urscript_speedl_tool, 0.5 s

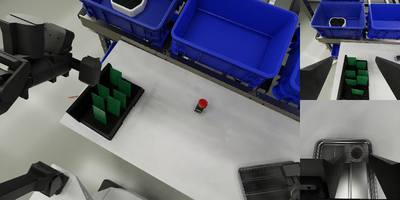R 521 723 -37, 56 83 4, 11 -2 -99, 45. L -179 439 316, 32 63 71, 91 1 -42, 86. Camera 770, 1 92 39, 100 -1 0

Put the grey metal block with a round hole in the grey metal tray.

speedl(in_tool([-0.019, -0.010, 0.031, 0.03, 0.00, -0.04]), a=5) # right
rq_move(142) # right
speedl(in_tool([0.000, 0.000, 0.000, 0.00, 0.00, 0.00]), a=5) # left
rq_move(0) # left
